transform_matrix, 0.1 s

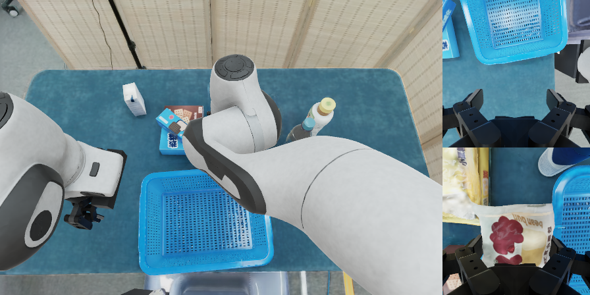R 530 5 147, -2 0 -100, -99 -13 2, 80. L 325 250 298, -4 1 -100, -100 1 4, 85. Camera 239 3 854, 36 3 -93, 9 -100 1
right matrix: 0.131 -0.991 -0.020 0.530 -0.991 -0.131 -0.002 0.005 -0.001 0.020 -1.000 0.147; gripper: 0.080
left matrix: -0.012 -0.999 -0.037 0.325 -1.000 0.012 0.007 0.250 -0.007 0.037 -0.999 0.298; gripper: 0.085

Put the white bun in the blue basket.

right matrix: 0.124 -0.992 -0.003 0.494 -0.992 -0.124 0.001 0.020 -0.001 0.002 -1.000 0.148
